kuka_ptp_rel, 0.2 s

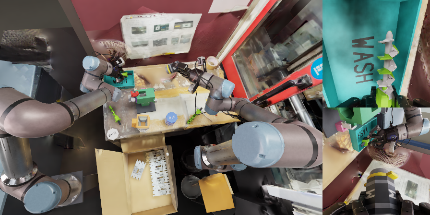R joints 78 -87 139 -201 -42 46, 525 -222 276, 71 61 -35, 3 47 88, 51. L joints 55 -51 97 -166 -104 57, 655 73 44, 25 -48 -84, 96 -1 29, 26. Camera 63 10 982, 32 -15 -94, -17 -98 10

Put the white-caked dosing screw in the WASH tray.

R: GRIP(10.2)
L: PTP_REL {A1 0.01, A2 0.68, A3 0.17, A4 -0.83, A5 -0.02, A6 0.02}
L: GRIP(0.0)
